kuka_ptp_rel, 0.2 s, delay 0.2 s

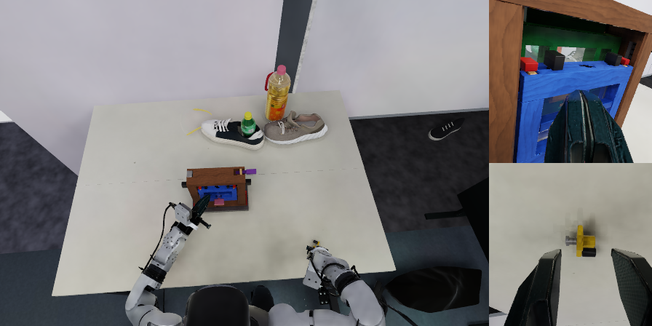R joints -73 -110 98 -26 -42 -23 36, 204 -295 55, 28 -16 -95, 40 91 -4, 34. L joints -28 41 -30 1 -56 -8 -11, 380 60 160, 78 -61 15, -63 -76 17, 0. Camera 36 -40 1035, 47 -3 -88, -5 -100 1

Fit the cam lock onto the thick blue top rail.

R: PTP_REL {A1 0.19, A2 0.35, A3 0.21, A4 0.34, A5 -0.30, A6 0.35, A7 -0.35}
R: GRIP(34.4)
